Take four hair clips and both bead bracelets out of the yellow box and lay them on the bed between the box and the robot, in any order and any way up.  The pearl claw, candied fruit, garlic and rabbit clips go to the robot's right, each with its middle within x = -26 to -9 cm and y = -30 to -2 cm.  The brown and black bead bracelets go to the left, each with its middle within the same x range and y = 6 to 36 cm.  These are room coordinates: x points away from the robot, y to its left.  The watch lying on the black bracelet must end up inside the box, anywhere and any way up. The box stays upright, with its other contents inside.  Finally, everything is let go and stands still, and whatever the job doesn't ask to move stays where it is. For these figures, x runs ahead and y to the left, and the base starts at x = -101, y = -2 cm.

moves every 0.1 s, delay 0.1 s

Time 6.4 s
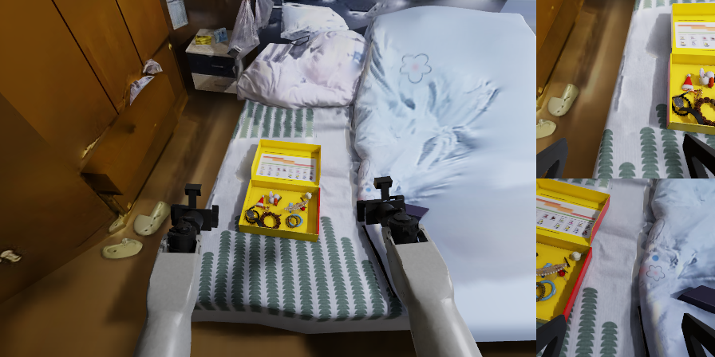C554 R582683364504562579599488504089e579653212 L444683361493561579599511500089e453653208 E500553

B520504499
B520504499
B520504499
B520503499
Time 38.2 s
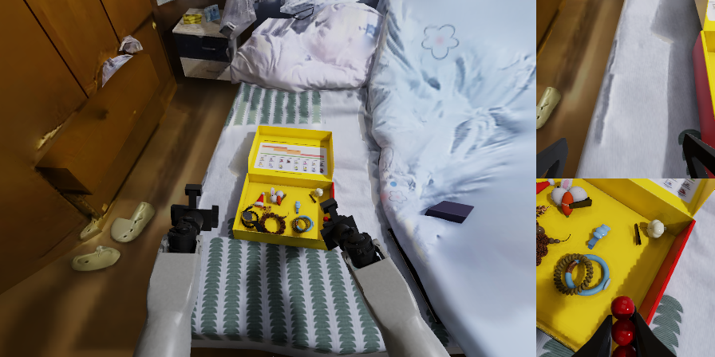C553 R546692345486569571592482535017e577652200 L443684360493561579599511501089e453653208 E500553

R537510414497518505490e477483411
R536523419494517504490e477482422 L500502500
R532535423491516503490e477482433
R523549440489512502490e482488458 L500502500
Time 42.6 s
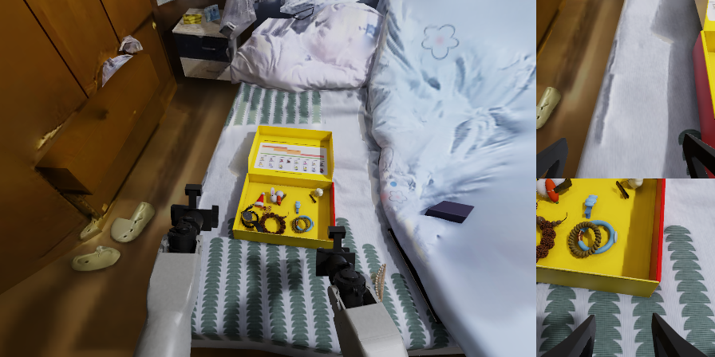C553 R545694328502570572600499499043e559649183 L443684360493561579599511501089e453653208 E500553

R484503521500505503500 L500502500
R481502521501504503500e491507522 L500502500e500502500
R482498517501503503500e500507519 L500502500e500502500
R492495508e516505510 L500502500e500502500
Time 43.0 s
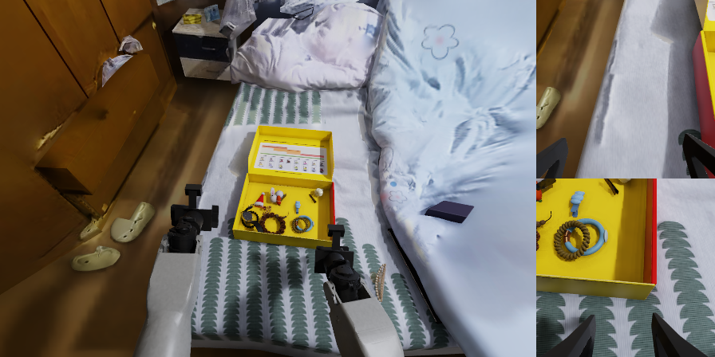C553 R537695332500570571600503497043e560650187 L443684360493561579599511501089e453653208 E500553

R490501522501506502500 L500502500
R491504520500506502500e496506522 L500502500e500502500
R485502514500503503500e503505518 L500502500e500502500
R491493508e517505510 Le500502500
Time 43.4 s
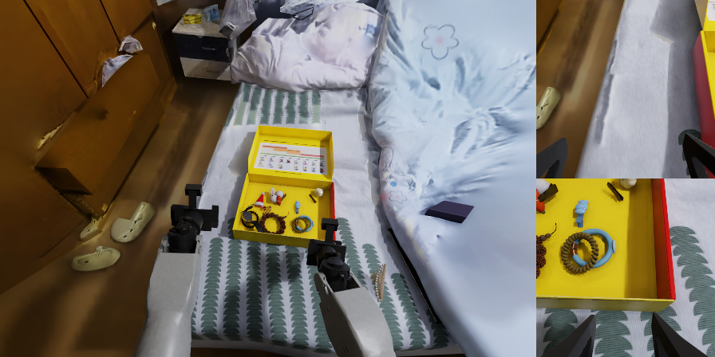C553 R533695337502571571599506492043e560651192 L443684360493561579599511501089e453653208 E500553

R505500502e522504505 Le500502500
R492504519500506502500
R487504520500505503500e494505523 Le500502500
R482499515500502504500e502504520 L500502500e500502500
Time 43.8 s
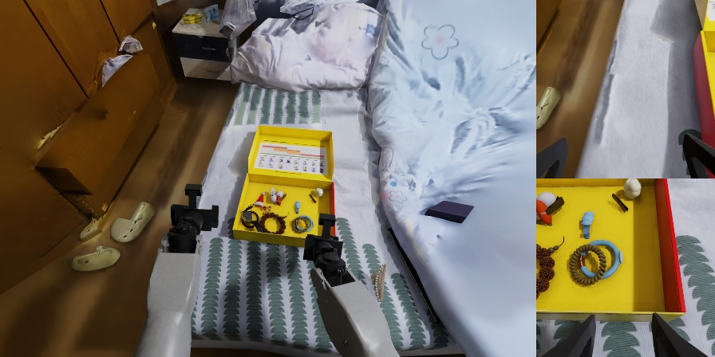C553 R534697340506572570599505486043e562652198 L443684360493561579599511500089e453653208 E500553

R474493528502505505500
R490501522501506502508e494503525 Le500502500
R493505511499503501508e504503518 Le500502500
R474498524501504504505 L500502500
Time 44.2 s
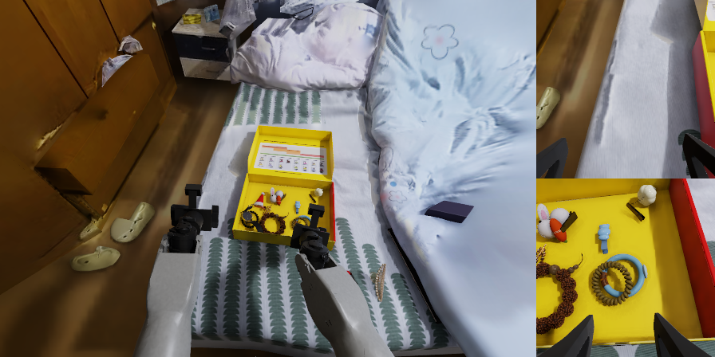C553 R524695348505570571598511482050e558653208 L443684360493561579599511501089e453653208 E500553

R487501521501506502500e492501525 Le500502500
R491502513500503502500e503502519 L500502499e500502499
R477496525501505504500
R488502521500506502500e492500526 Le500502500
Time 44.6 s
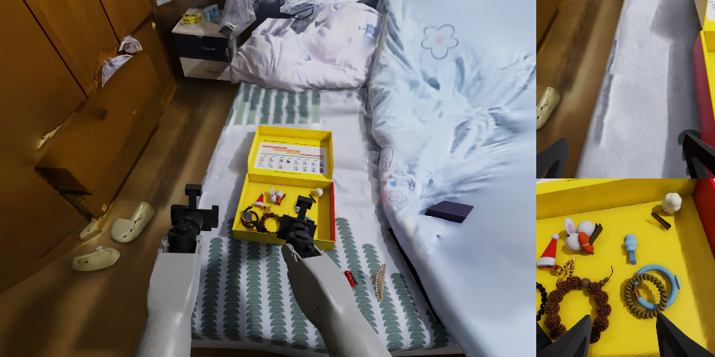C553 R519694354506569572596514478050e556652214 L443684360493561579599511501089e453653208 E500553

R491505512499503502500e502501519 Le500502500
R476497526501504504500
R488503521500506502500e492498526 L500502500e500502500
R493503512499504501500e502500520 Le500502500
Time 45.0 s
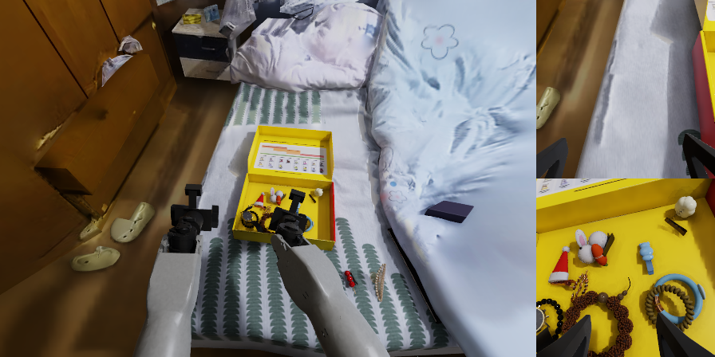C553 R514697361510571569594517470050e552651223 L443684360493561579599511501089e453653208 E500553

R478496524501505504500
R479510538496509504507 L500502500
R483513526495506503506e481490537 Le500502500
R477503531495505504500 L499502500
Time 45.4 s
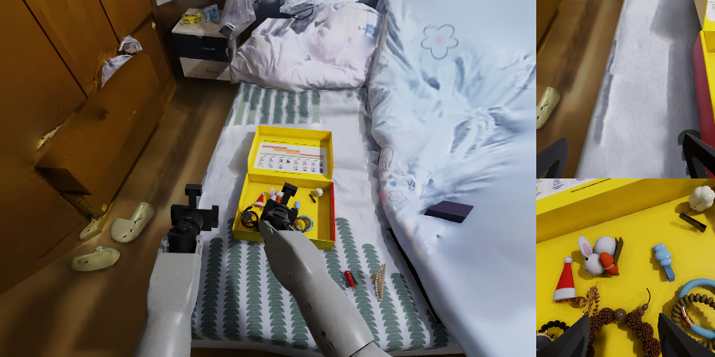C553 R505698370511574566591520463055e545647235 L443684360493561579599511501089e453653208 E500553

R490511529493505501500
R499527525487506500500
R498516516491502500500
R500508511494501500500e502493523
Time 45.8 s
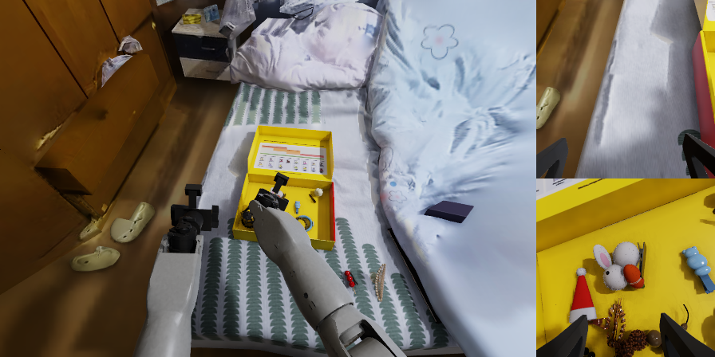C553 R502703379513581557589517457055e539642249 L443684360493561579599511501089e453653208 E500553

R502504505e506498513
R504505501
R508505499 L500502500
R508506498
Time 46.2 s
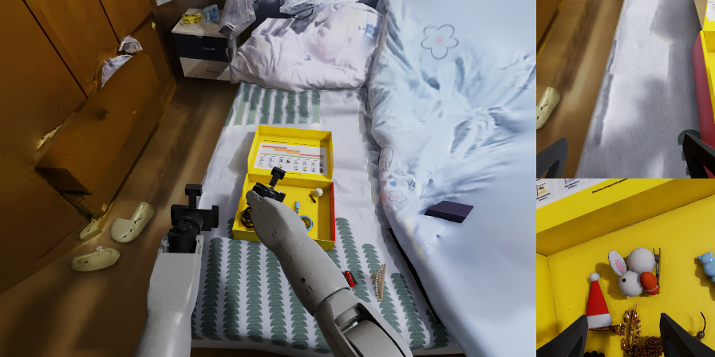C553 R500702381512581557589517458055e538640253 L443684360493561579599511501089e453653208 E500553

R507506498
R507506498 L500502500
R505504499 L500502500
R503504499
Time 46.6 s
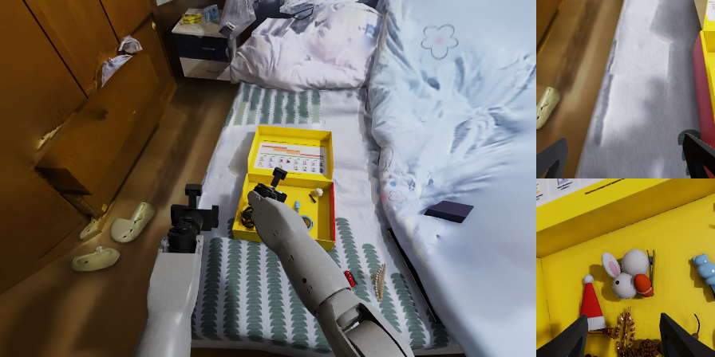C553 R502703381513582556589516457055e539640253 L443684360493561579599511501089e453653208 E500553

R501503500
R500502500 L500502500
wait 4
L500502500
L501502500
L501502500
hold
R502507502
R503513504
R505522508500500499500 L500502500
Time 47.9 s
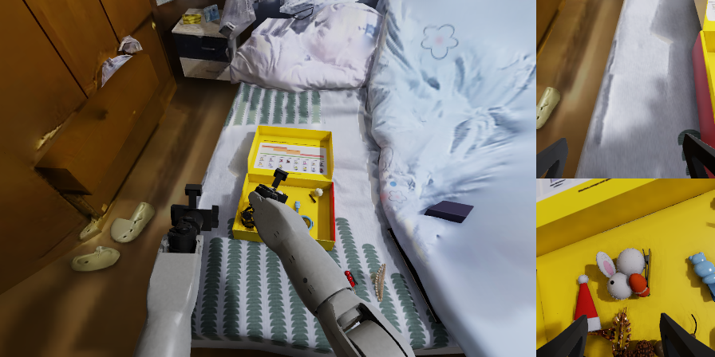C553 R502706380513582555589515456055e539639254 L443684360493561579599511501089e453653208 E500553

R507527513 L500502500
R507522517 L500502500
R505517517
R502512514e504491522
